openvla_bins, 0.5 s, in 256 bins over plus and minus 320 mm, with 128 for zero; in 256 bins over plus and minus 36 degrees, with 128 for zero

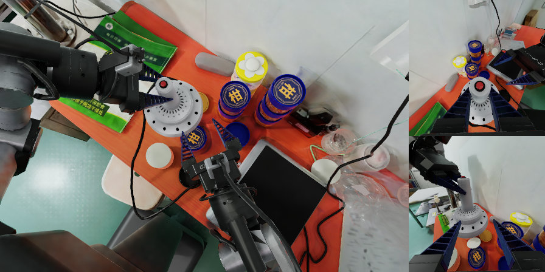R -13 -18 581, -40 -87 27, 91 -40 8, 78. L -80 -102 546, 84 4 54, 7 98 -18, 38. Camera 885, 0 -18 -98

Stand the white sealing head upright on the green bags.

128 128 128 128 128 128 192 112 115 130 128 123 105 0
